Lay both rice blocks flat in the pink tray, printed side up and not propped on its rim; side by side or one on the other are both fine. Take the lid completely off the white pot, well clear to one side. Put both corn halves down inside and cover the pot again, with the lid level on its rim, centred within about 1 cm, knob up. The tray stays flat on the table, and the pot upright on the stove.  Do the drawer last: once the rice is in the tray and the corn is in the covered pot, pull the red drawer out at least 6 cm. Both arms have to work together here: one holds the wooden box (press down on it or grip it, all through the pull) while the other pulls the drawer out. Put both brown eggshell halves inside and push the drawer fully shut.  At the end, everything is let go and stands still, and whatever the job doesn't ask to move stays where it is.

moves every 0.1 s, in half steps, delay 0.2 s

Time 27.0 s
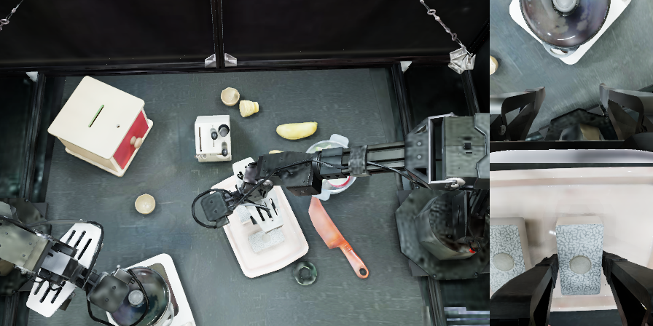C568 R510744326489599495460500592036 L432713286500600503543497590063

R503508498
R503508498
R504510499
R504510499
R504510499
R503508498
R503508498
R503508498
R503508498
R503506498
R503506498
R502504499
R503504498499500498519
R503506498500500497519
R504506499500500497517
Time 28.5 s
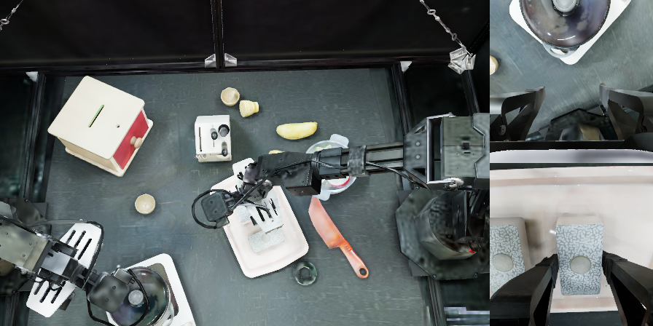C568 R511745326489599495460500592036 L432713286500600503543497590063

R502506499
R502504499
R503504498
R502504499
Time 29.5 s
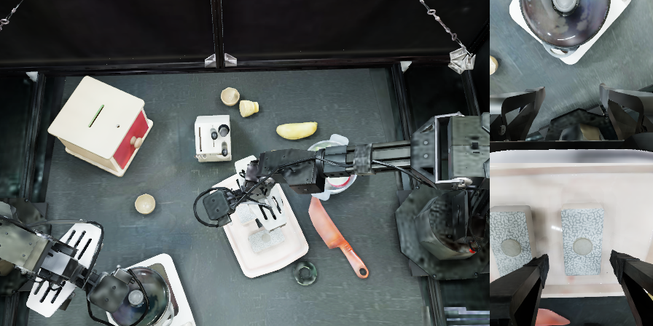C568 R512739326490599495460501592054 L432713286500600503543497590063

R554462540495502511500 L526500491
R561474550494502512500 L538498488
R543482563493502515505 L547498486
R524488571493504515505 L554496483
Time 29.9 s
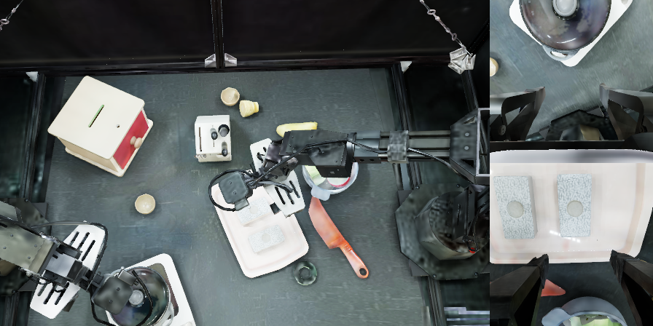C568 R519729331484599493459500591054 L434713285499600503543497590063

R515492576492506513500 L556496485
R507502571492504513500 L557496486
R500512562494504512500 L553496489
R496518550494504509500 L545496490
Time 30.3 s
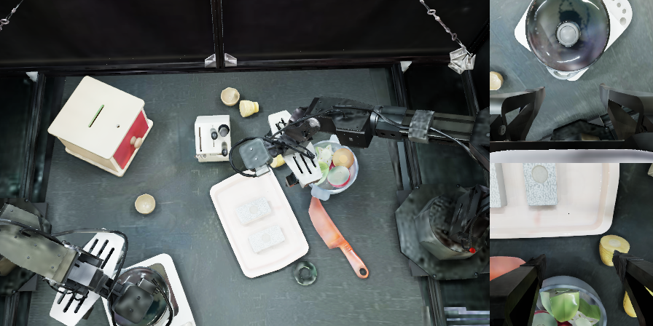C568 R524727344476596490460499592059 L442713283499600503543497590063

R495518538495502506500 L537496493
R494514529495502504500 L529494496
R492516520495502504500 L526494496
R492516516496502505500 L525494497
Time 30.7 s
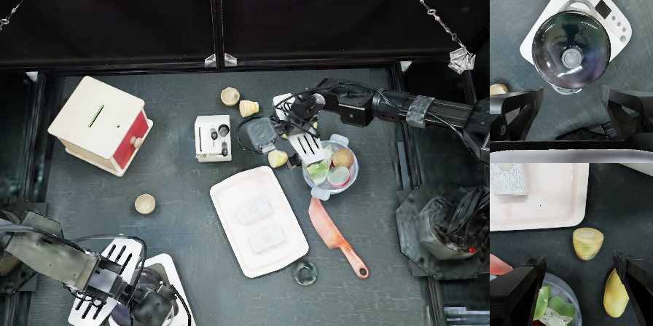C568 R525729353470595488461499592059 L448713281499600503543497590063

R492516513 L522496496
R495516511 L522494496
R499518508497500502500 L520496498
R499518508 L522494499
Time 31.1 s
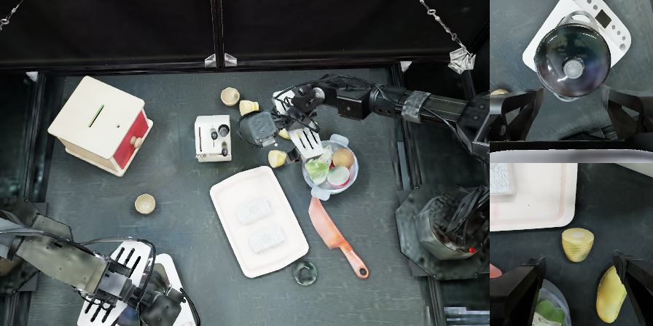C568 R524732356468594488461499592059 L452713279499600503543497590063

R502518506496502501500 L520494498
R501514502 L514494499
R502512499 L511494502
R500510497 L507494503
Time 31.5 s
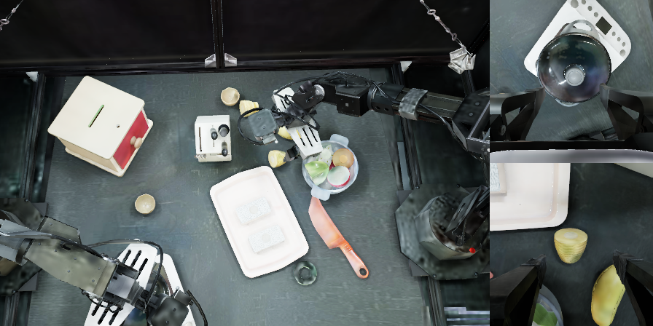C568 R524733358466593487461499592059 L454713279499600503543497590063

R502508496 L506494501
R502508496 L505494504
R502508496 L505494504
R500506497 L505494504
R500506497 L504494502
R500506497 L504494502
R500506497 L505496504
R502508496 L504496502
R502506496 L504494502
L504494502
L504494502
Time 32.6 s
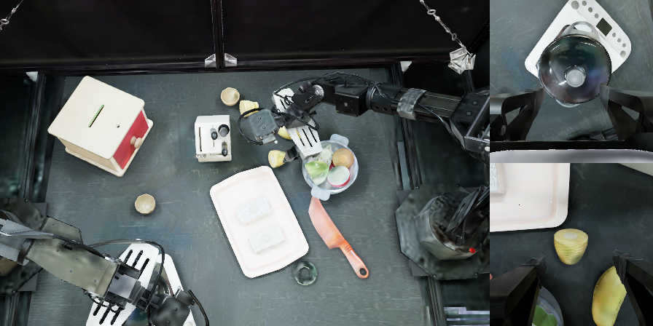C568 R524734358466593487462500592059 L455713279499600503543497590063

R500508497493496497500 L504508499
R501512494486492495500 L502520496
R496516495480486492500 L498534494
R492516496476482490500 L494548495
R492508499484488494500 L490536497
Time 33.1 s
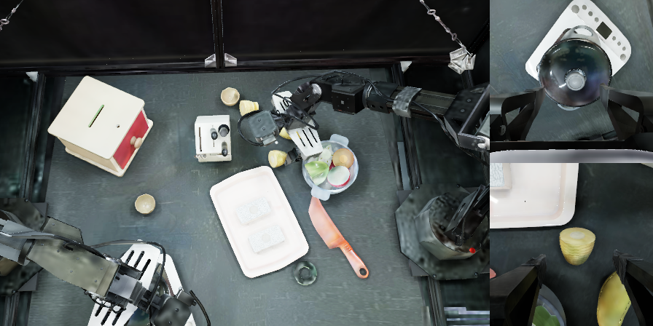C568 R524737357470593480459506591059 L456714278501600503543497590063

R492512499490494497500 L489530495
R490516497 L488528494
R492520499497496500500 L488530494
R490512500 L489524495
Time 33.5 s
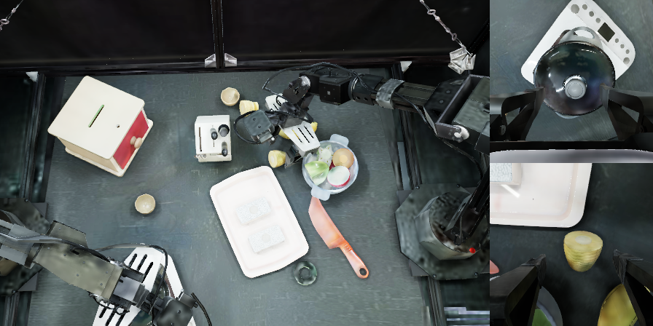C568 R524740356476592469453517587059 L456719278501600502543497590063

R488510501 L490516497
R488510501 L490510500
R490510500 L490508500
R490510497 L490508500
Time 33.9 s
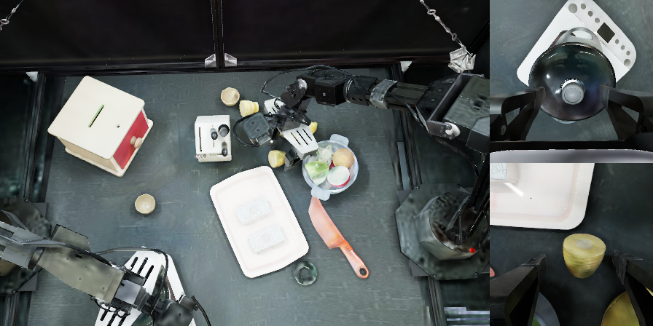C568 R524743356477592468453518586059 L456722277501600502543497590063

R491512494 L490508500
R493508493 L493506500
R495506494
R497502492
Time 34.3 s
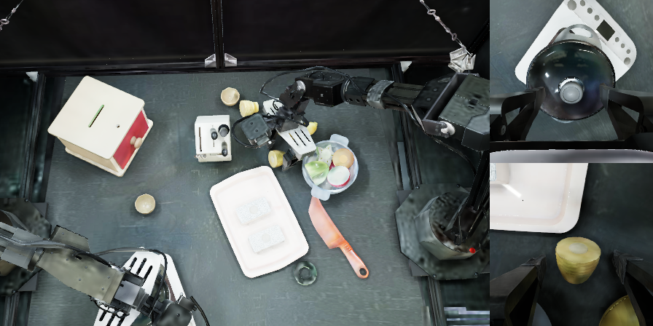C568 R523746356476592469453517587059 L455722277500600503543498590063

R497500492
R497500492
R497500492
R497502492
R497500492
R497500492
R497500492
R497500492
R497500492
R497500492
R496500495
R496500495
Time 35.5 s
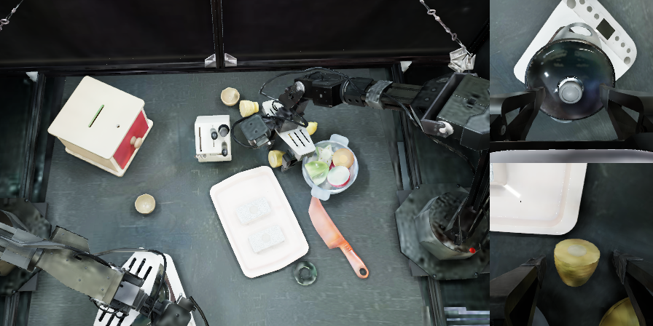C568 R523746356476592469453517587059 L454723277500600503543498590063

R498500494
R496500495
R496500495
R498498497
R498498497
R499500496
R499498496
R498500497
R498500497
R498500497500498500460 L500500500500500500460
R496498495500498500460 L500500500499500498460
R499498496500498500460 L500500500499500498460
R498498497500498500466 L500498500500500500471
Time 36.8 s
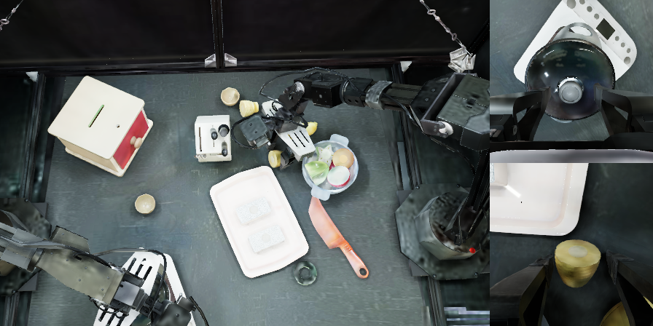C568 R523746356476592469453517586041 L454723277500600503543498590040

R498498497500498500466 L500500500500500500476
R499498496500498500467 L500500500500500500476
R499498496 L501500502500500500476
R500476500 L501484502
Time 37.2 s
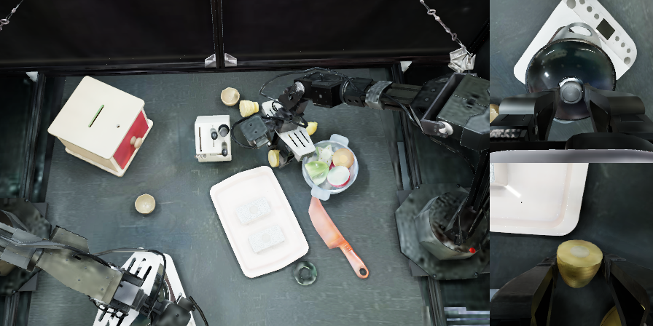C568 R523746356476592469453517586035 L454723277500600503543498590025

R502452503 L500468500
R497410500501500502490 L503442498
R487376499503502508490 L509422496
R472392478504506512490 L505418506
R462420458504510516490 L498420514498496497490
